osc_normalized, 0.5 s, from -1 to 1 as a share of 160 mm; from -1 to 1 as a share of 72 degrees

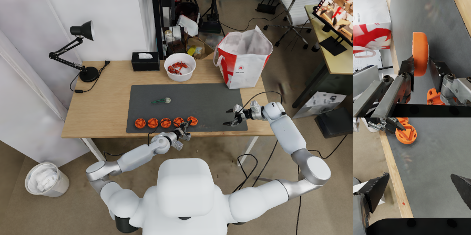R 544 -284 125, 27 69 -67, 93 -36 0, 88. L 571 -80 39, 70 -61 -38, -28 26 -92, 24. Camera -110 22 1262, 51 -1 -86, -4 -100 -1

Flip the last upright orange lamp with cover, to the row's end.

[0.000, 0.000, 0.000, 0.000, 0.000, 0.000, -0.74, 0.002, 0.001, -0.071, 0.000, 0.000, 0.000, 0.62]
